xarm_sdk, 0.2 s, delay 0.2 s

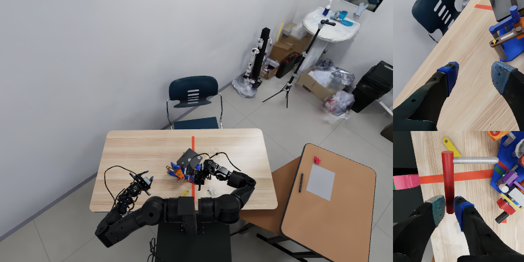R 211 -17 161, -14 38 -92, 98 -11 -19, 9. L 246 245 215, 80 -49 -35, -60 -61 -52, 37. Camera -172 -30 1359, 53 0 -85, -1 -100 -1
right.set_servo_cartesian([211.3, -16.6, 161.0, -168.2, -20.6, 79.5])
right.set_gripper_position(81)
left.set_servo_cartesian([245.8, 245.3, 215.1, -123.8, -51.0, -93.8])
left.set_gripper_position(332)

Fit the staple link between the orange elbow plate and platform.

right.set_servo_cartesian([223.0, 44.3, 164.1, -163.1, -27.9, 78.1])
right.set_gripper_position(0)
left.set_servo_cartesian([243.2, 232.6, 216.5, -116.4, -44.8, -109.4])
left.set_gripper_position(339)
